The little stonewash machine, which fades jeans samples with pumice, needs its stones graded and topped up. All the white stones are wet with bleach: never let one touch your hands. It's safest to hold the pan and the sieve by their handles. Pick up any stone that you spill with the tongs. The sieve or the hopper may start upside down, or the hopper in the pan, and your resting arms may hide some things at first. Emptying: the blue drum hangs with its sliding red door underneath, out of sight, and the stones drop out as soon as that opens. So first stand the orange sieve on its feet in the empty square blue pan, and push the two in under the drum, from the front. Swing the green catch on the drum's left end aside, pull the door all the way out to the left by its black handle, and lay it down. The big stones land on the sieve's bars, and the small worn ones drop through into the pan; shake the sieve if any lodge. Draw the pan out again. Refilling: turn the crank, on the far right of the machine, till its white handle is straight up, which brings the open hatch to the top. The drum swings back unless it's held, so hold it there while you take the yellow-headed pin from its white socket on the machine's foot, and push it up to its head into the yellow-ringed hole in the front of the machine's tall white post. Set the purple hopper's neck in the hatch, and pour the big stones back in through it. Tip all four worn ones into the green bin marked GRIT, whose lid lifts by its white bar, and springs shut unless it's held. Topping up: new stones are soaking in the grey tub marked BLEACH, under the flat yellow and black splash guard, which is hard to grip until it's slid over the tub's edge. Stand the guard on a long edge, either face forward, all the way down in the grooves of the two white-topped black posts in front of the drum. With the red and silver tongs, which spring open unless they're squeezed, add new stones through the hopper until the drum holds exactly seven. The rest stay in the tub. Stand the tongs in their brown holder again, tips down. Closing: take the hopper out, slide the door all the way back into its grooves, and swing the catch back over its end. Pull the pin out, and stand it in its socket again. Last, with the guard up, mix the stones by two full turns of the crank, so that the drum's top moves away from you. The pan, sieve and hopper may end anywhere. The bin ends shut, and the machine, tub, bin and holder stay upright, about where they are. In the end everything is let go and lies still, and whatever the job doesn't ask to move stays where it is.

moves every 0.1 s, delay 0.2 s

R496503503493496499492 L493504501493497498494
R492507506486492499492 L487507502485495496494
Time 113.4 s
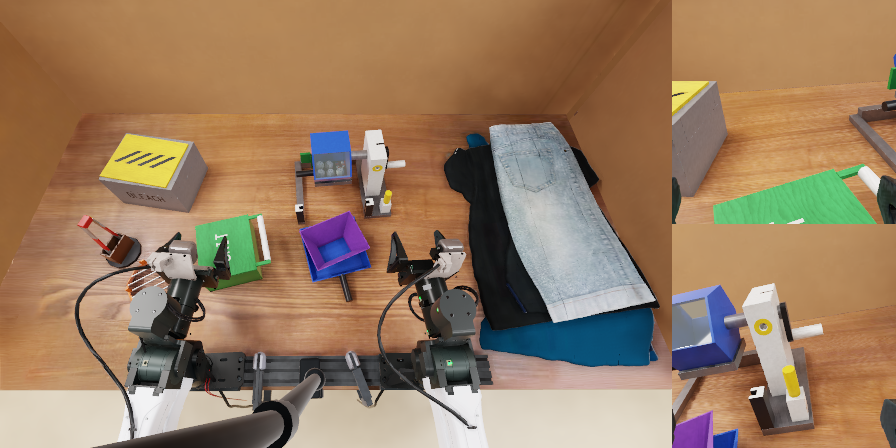C563 R541655325487501599597522512094 L430660325508508599600505491095

R489504507483488499489 L483504502482493494491
R485495507485485499492 L483490503485493493494
R482493506485483499489 L484488503486493492492
R481494506485482498492 L485491502485493492494
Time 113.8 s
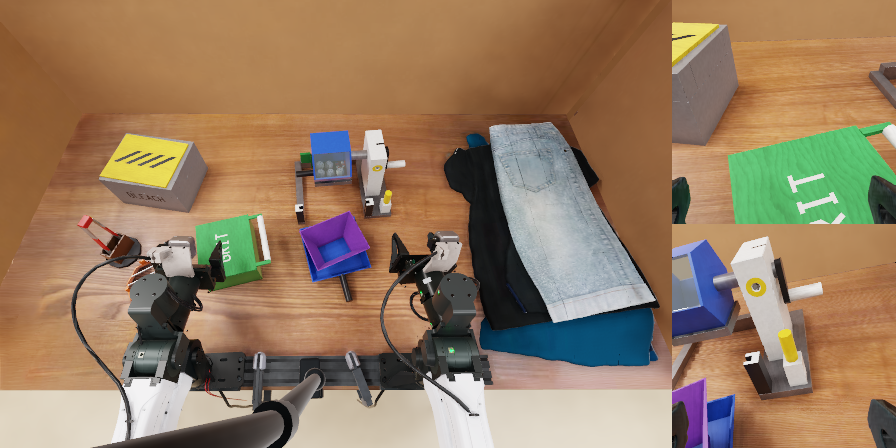C563 R539663328479527594596526514077 L423668325500535594600500501082

R482493507486482498489 L486491501485494492491
R483492508487482498493 L485490500486493492494
R483492509487482499490 L485490499486493492492
R484492509487483499492 L486490498486493493494
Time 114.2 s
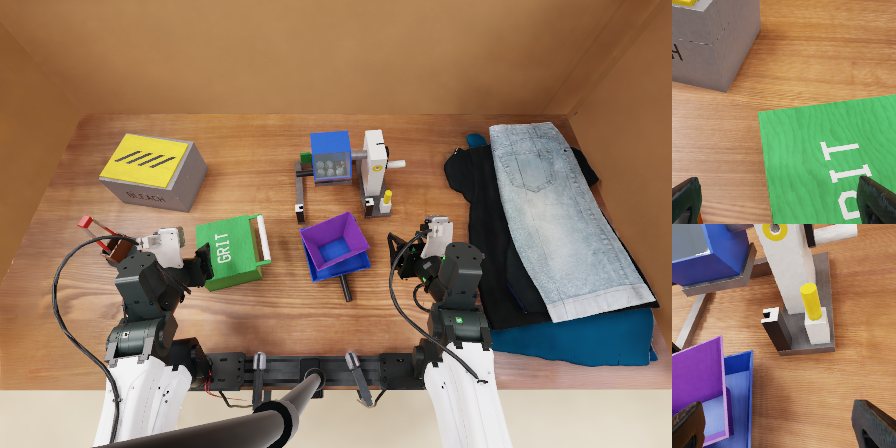C563 R535666329467547582593530520065 L418671323495556583599495510073

R485491510488483499489 L486490496486493493492
R486491511488483499492 L486491495486493494494
R485490513489483499489 L486491493486493494492
R485490515489483499492 L486492491486493494494
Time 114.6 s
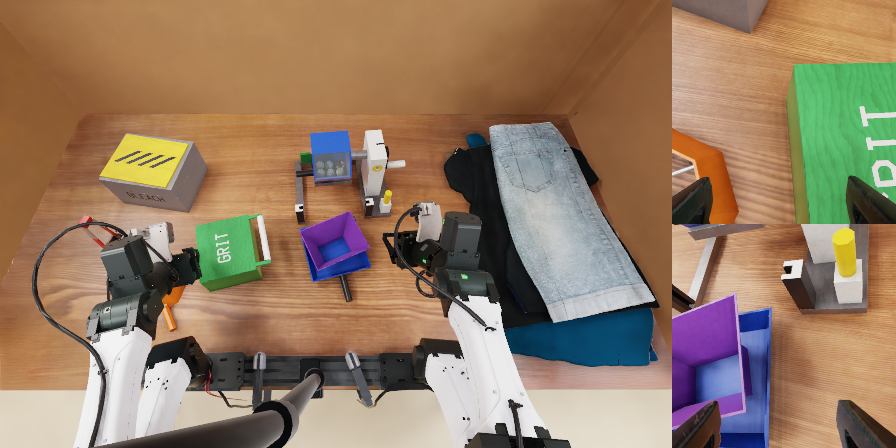C563 R531670331455567559589537526049 L413675318493578562597491522061

R484489517489482499488 L485492489486493495492
R483487519489481500491 L485493488486493496494
R481490520490482500489 L485494486486493496491
R480494520491482500493 L484495484485493497494
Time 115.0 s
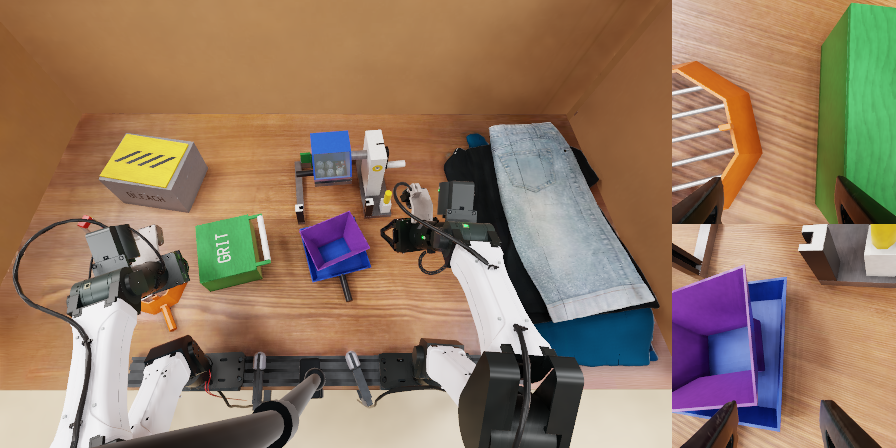C563 R528670334449577538586542529035 L410677312495590543594490532052

R478508512494487501500 L484496483486494498492
R477520506498492502500 L484495484488495499494
R479522500499496502500 L486494487491496500500
R487517495497498502500 L485497484489495500494
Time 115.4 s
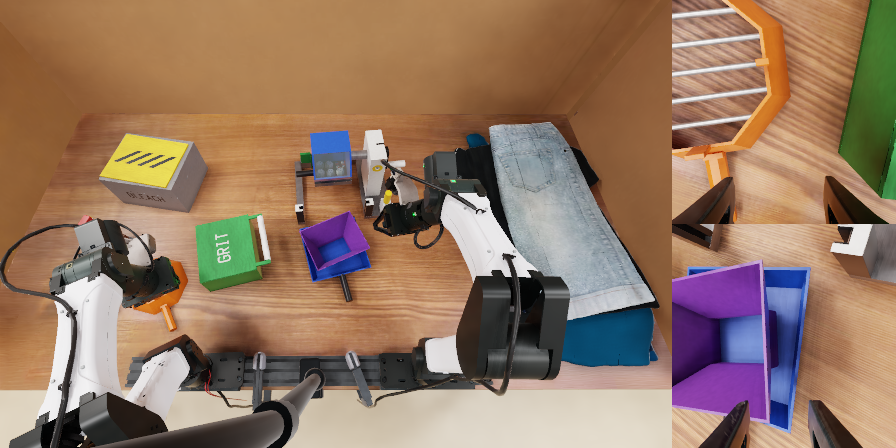C563 R523673339446581523582544536028 L407680303500598522590491542041

R493509496497500502500 L485499481487495500494
R496502499 L486498486490496500500
R496501499 L487502493495498502500
R496501499 L489505499498499503500
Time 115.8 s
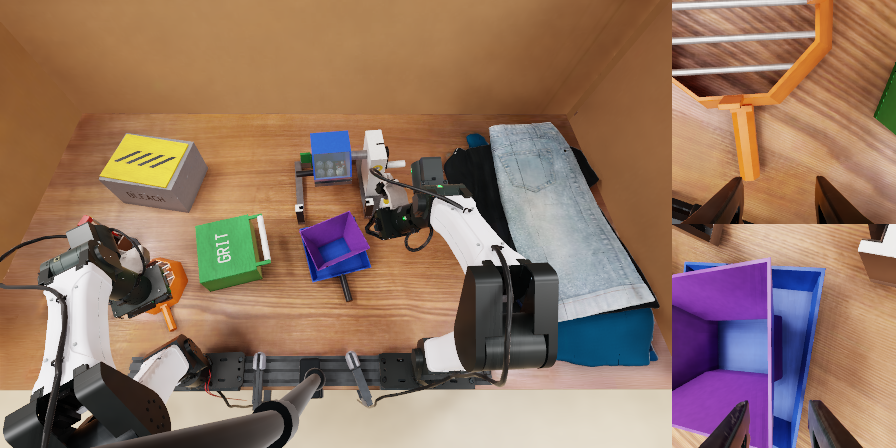C563 R520678338445581521581545537028 L405682295503600505587495549035

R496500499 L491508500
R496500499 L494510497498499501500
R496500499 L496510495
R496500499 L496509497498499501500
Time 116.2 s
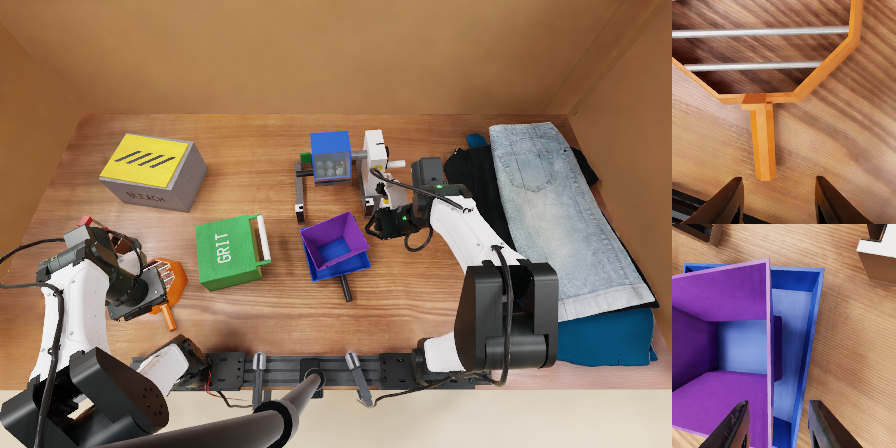C563 R520678338445581521581545536028 L403684295502600503587497550035

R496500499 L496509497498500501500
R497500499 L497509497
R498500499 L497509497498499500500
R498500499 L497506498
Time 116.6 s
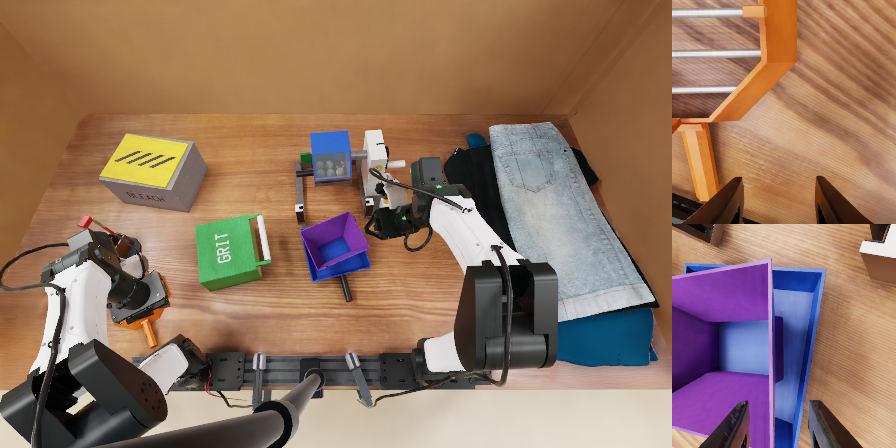C563 R520678338445581521581546536028 L402687294502600501587498550035

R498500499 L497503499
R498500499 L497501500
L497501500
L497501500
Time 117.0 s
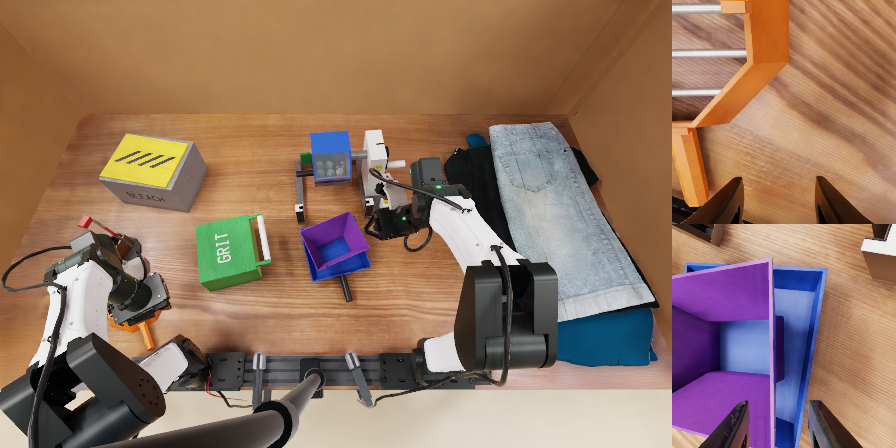C563 R520678338445581521581546536028 L402688293503600500586498551035

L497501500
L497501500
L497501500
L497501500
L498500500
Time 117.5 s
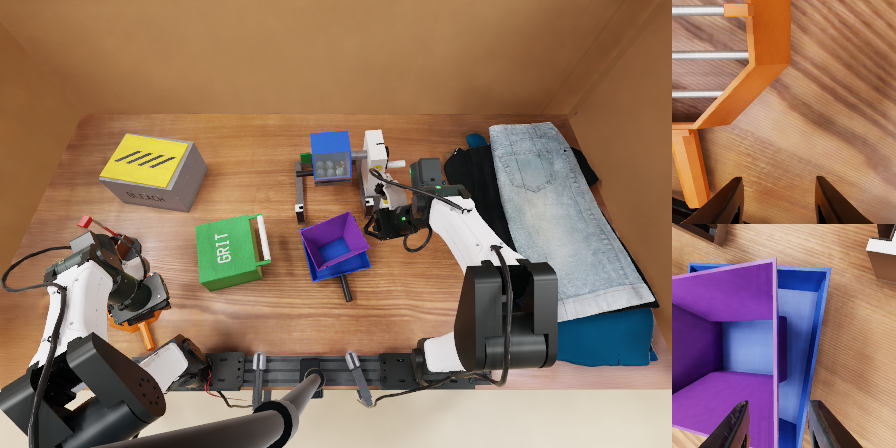C563 R519678338444580521581547536028 L402689293502600500586498551035

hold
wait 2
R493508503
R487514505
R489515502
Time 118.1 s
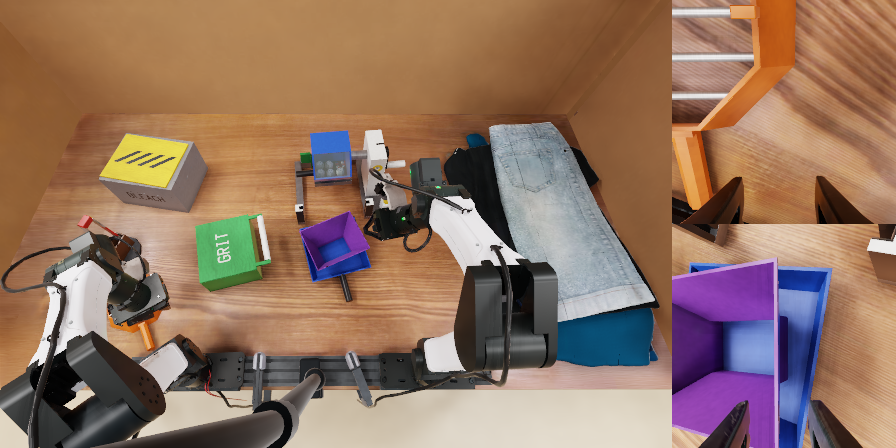C563 R518678338444580522580546537028 L402689293502600500586498551035

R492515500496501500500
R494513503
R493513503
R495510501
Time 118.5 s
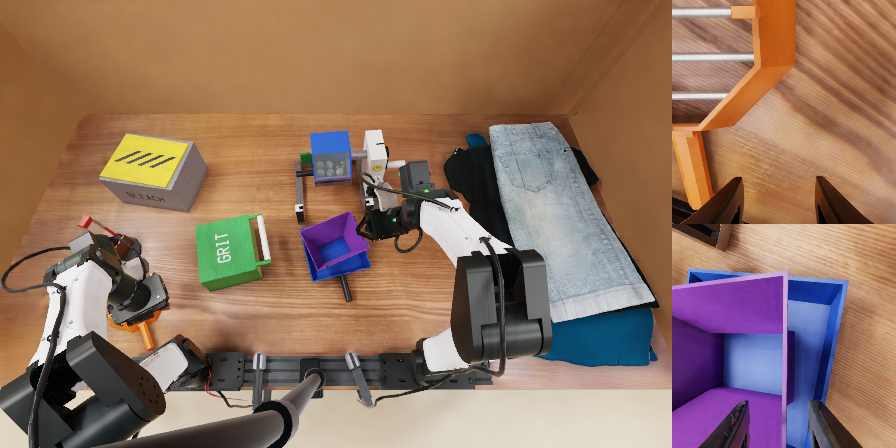C563 R514683340443579520579548538028 L402689293502600500586499551035

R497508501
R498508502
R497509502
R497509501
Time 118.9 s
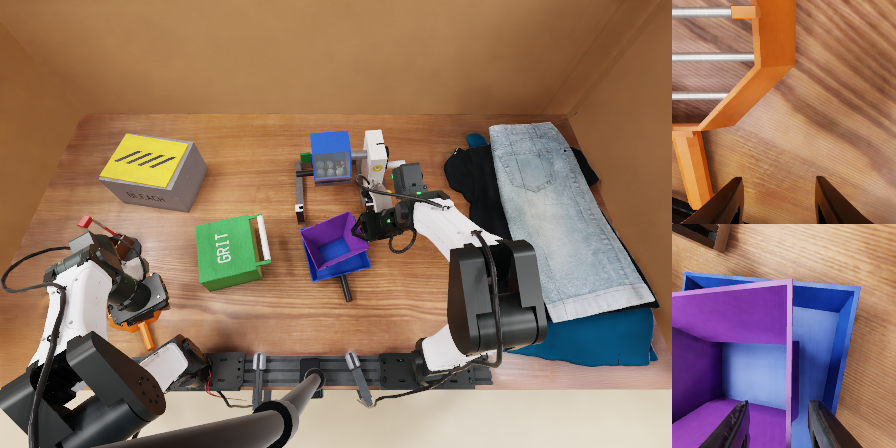C563 R512685340442579520579549537028 L402689293502600500586499551035

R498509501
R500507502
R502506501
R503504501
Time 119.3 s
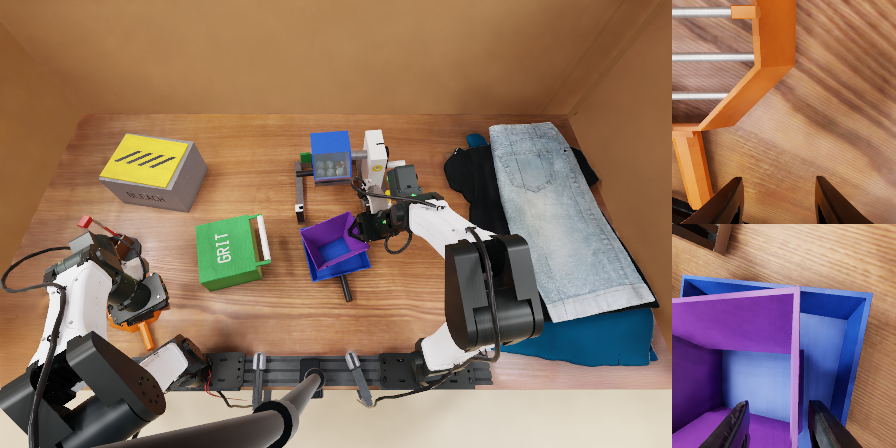C563 R510687340442579519579549537028 L402689293502600500586499551035

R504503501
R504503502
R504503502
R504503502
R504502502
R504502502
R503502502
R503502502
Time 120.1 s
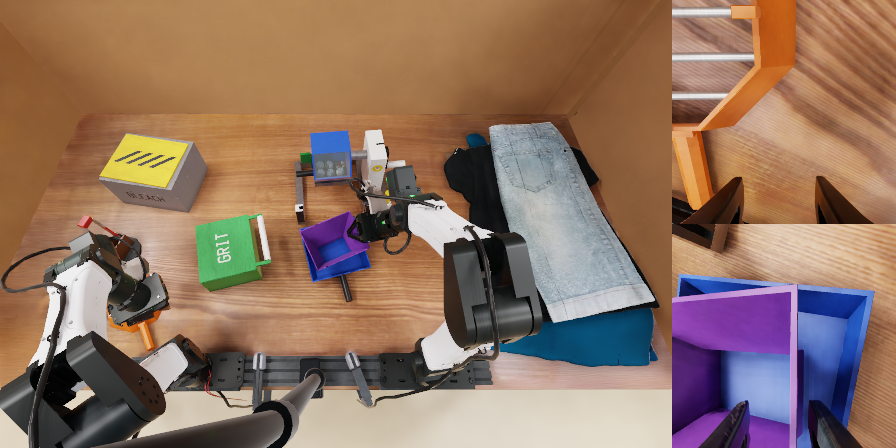C563 R510688340442579519579549537028 L402689293502600500586499551035

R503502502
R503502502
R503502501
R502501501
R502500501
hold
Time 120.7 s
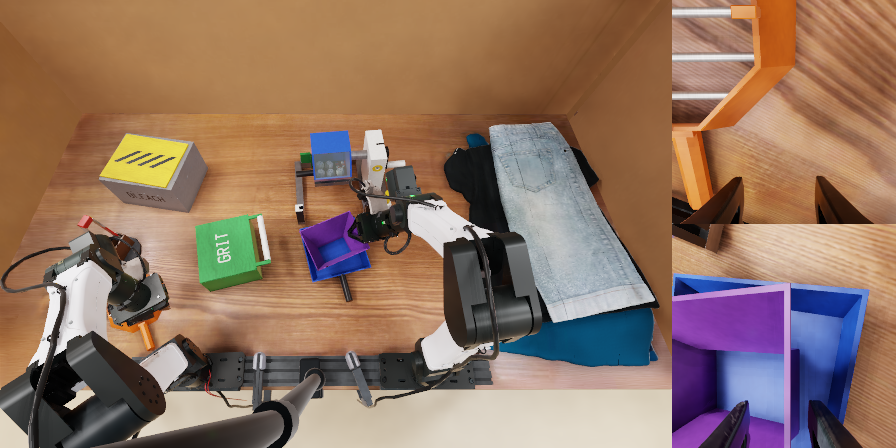C563 R510688340443580519580548536028 L402689293502600500586499551035

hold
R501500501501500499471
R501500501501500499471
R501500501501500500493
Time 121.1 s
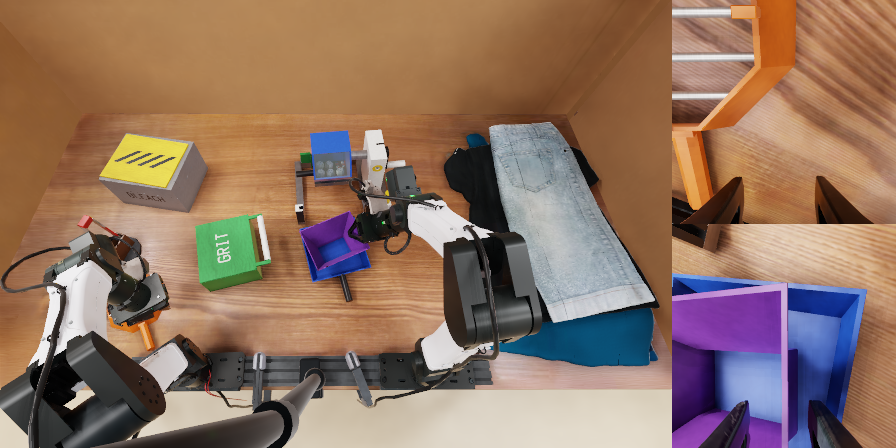C563 R510688341443580519580548536007 L402689293502600500586499551035

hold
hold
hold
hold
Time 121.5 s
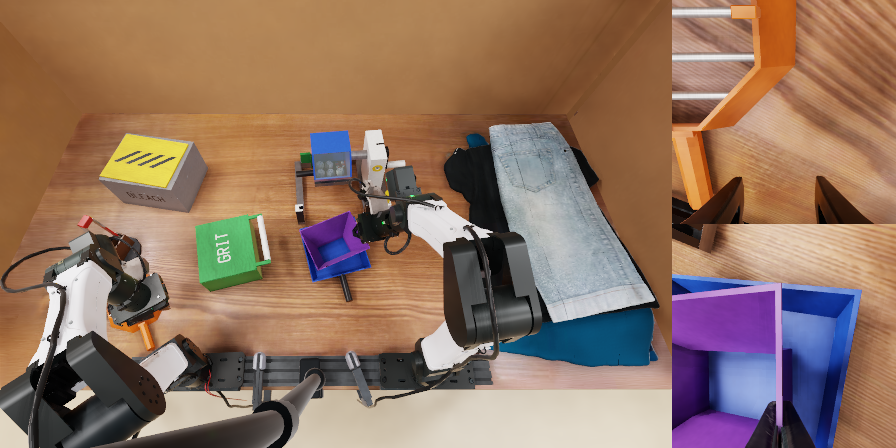C563 R511688341444580520580547536002 L402689293502600500586499551035

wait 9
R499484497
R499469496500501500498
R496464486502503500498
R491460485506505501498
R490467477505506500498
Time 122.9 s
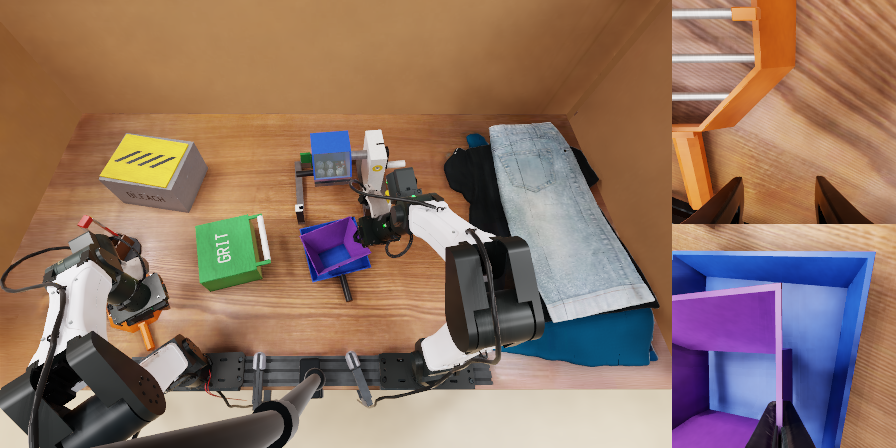C563 R510683336443580518580549535002 L402689293502600500586499551035

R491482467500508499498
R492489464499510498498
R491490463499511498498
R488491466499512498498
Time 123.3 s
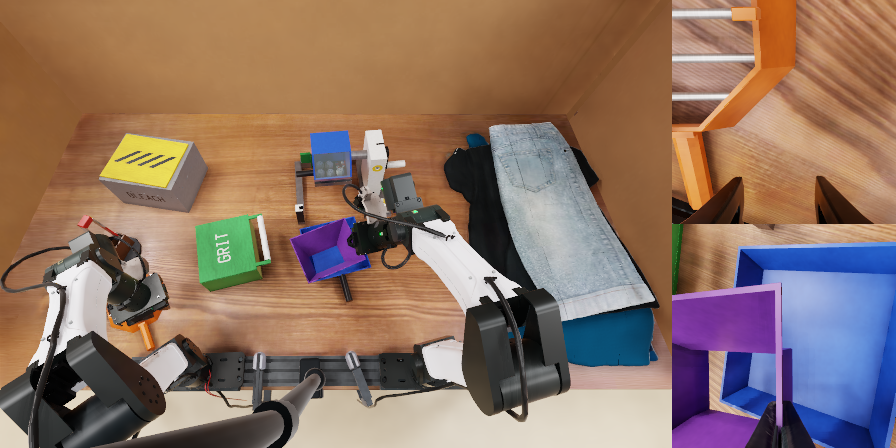C563 R505677326443579521580548535002 L402689293502600500586499551035

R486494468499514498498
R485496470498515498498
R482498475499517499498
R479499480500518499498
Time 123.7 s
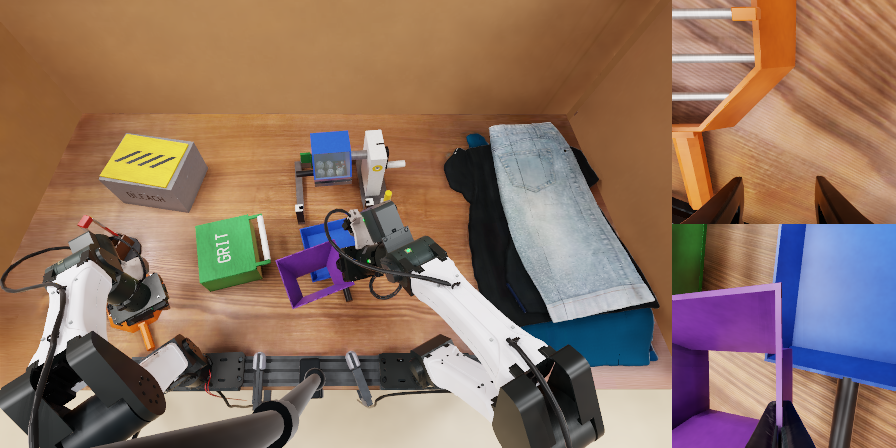C563 R498675311444580522582548532002 L402689293502600500586499551035

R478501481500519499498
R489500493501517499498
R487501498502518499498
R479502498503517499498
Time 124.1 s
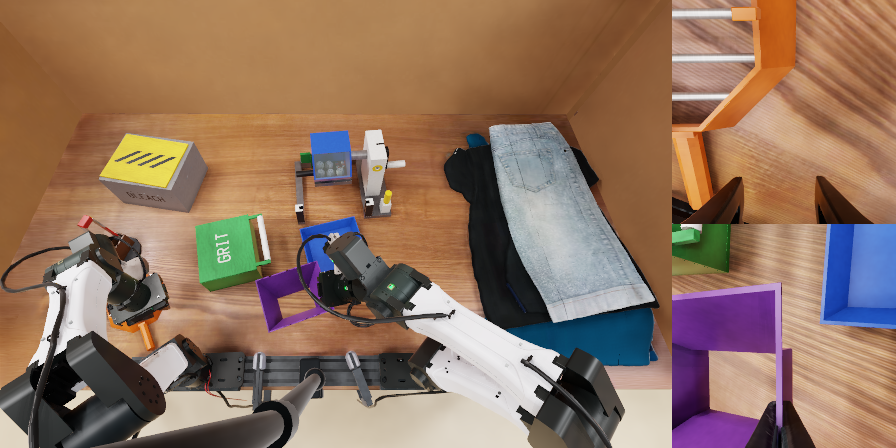C563 R489676300446581524584548526002 L402689293502600500586499551035

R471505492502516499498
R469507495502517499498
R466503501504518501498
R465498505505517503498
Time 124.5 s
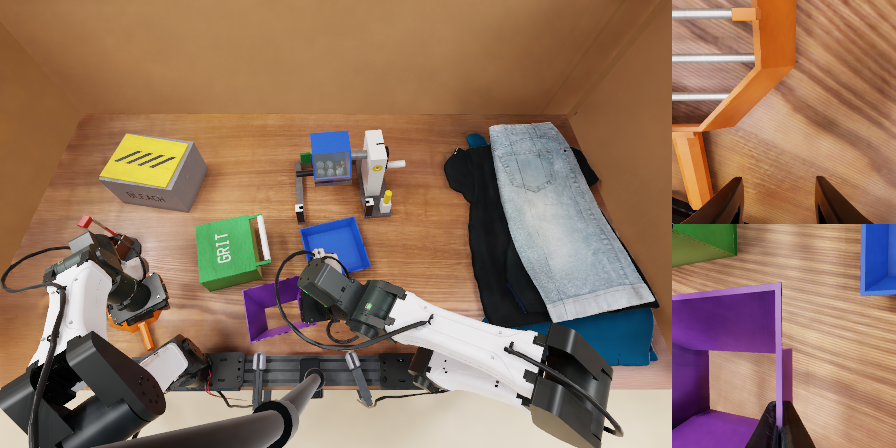C563 R480682294451583526587545519002 L402689293502600500586499551035

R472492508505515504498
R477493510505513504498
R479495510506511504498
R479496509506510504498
